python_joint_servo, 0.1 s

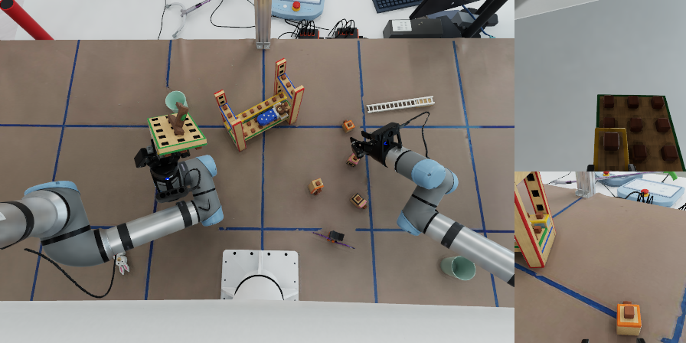R joints 37 -89 95 -19 87 41, 519 -346 88, 62 37 -69, 49 -87 -2, 46. L joints -26 -130 -72 -275 -72 87, 369 226 452, 11 -26 96, 32 -90 -28, 32. Camera 143 -10 1103, 24 2 -97, 1 -100 -2
right.servo_j([0.640, -1.549, 1.655, -0.328, 1.516, 0.713])
right.gripper.move(0.046)
left.servo_j([-0.455, -2.270, -1.251, -4.802, -1.264, 1.525])
left.gripper.move(0.032)

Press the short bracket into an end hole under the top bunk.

right.servo_j([0.617, -1.562, 1.628, -0.353, 1.465, 0.758])
left.gripper.move(0.000)
